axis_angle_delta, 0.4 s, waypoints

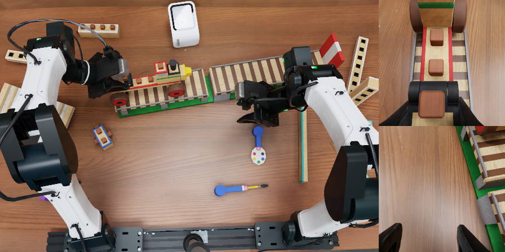R 308 -119 140, 2 68 -73, 100 -6 -3, 44. L 404 191 141, 11 -70 -70, -99 -14 -1, 31. Camera 22 33 910, 31 -2 -95, -3 -100 1

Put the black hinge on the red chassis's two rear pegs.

right position: 0.0 0.0 0.0; gripper: 4.4
left position: -0.1 0.0 -0.8; rotation: 0.01 0.85 0.52 0.9; gripper: 0.0
